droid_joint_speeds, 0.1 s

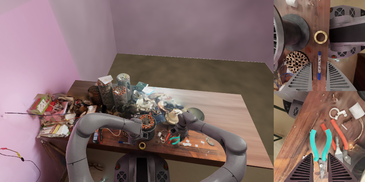R joints 18 -59 -124 -101 4 -17 67, 503 -321 48, 2 -8 -100, 92 38 -1, 42. L joints -38 15 128 -113 -81 57 -16, 454 65 110, 18 9 -98, -98 14 -17, 40. Camera -44 8 1221, 68 2 -73, 0 -100 -2

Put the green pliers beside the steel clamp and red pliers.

[-0.04, 0.16, 0.09, -0.44, 0.31, -0.97, -0.05, 1.00, 0.00, 0.00, 0.00, 0.00, 0.00, 0.00, 0.00, 0.67]
